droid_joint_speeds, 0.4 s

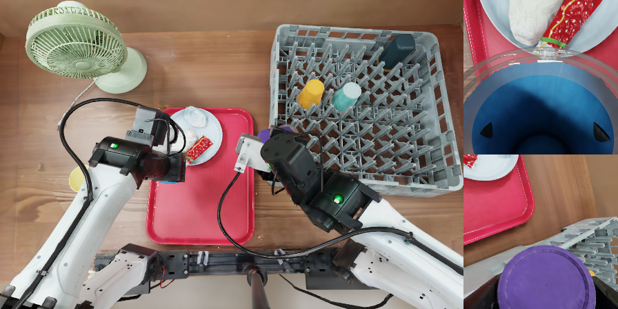R joints 48 66 52 -32 23 -40, 272 -56 214, 72 19 -66, 69 -29 66, 57. L joints -17 74 54 -60 1 -10, 236 185 133, 18 -8 -98, -8 -99 7, 62. Camera 65 30 783, 30 0 -96, -2 -100 -1

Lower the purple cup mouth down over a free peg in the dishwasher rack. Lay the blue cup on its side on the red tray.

[-0.51, -0.35, -0.52, 0.75, -0.22, 0.59, 0.42, -0.67, 0.15, 0.01, 0.14, -0.06, -0.35, 0.37]
